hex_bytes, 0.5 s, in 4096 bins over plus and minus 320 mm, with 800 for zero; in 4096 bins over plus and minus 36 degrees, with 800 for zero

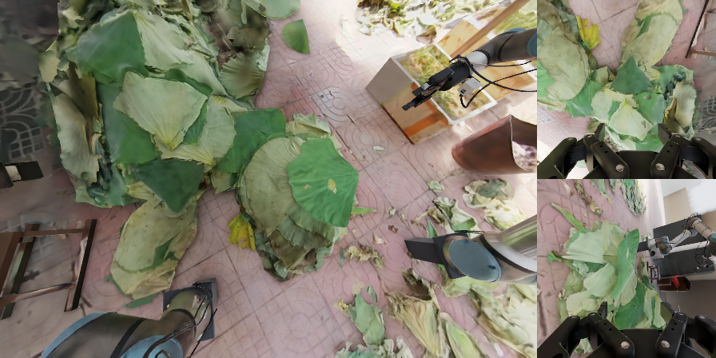R 584 437 455, -78 47 -40, -48 -87 -10, 88. L -336 211 63, -7 87 49, -99 -1 -13, 88. Camera 826, 8 96 28, 100 -8 0

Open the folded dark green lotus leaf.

6D26B2ADA6049999ED000800800800800800800000
